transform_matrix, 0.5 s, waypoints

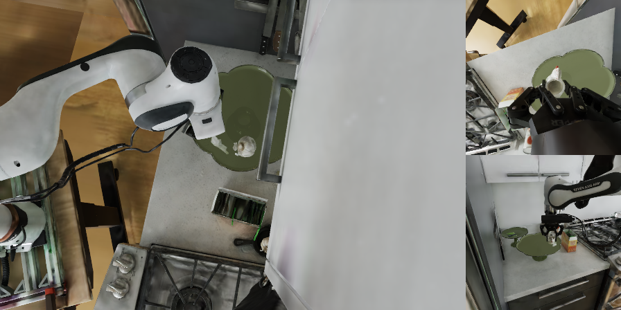R 668 96 180, 1 0 -100, 70 72 0, 49. Camera 669 -170 1071, 5 18 -98, 97 -25 0
matrix: -0.718 0.696 0.007 0.668 0.696 0.718 -0.001 0.096 -0.006 0.004 -1.000 0.180; gripper: 0.049

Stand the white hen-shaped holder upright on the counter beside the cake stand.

matrix: -0.911 0.412 -0.003 0.549 0.412 0.911 -0.005 0.075 0.000 -0.006 -1.000 0.120; gripper: 0.009
